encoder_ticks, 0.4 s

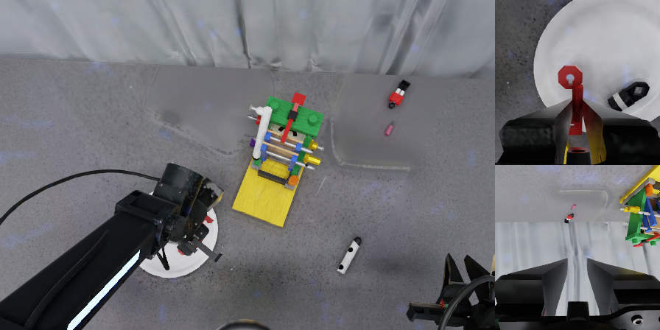R joints -6 35 35 -34 0 0, 249 -279 277, 80 -10 -59, 11 99 -1, 23. L joints -22 116 65 -34 2 18, 328 113 51, 5 -8 -100, 64 77 -3, 11. Camera 235 0 768, 31 -1 -95, -2 -100 0
1976,2446,2442,1663,2050,2048,23,1801,3365,2792,1665,2076,2252,11

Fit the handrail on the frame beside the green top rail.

1976,2446,2442,1663,2050,2048,23,1770,3347,2767,1819,2183,2585,0
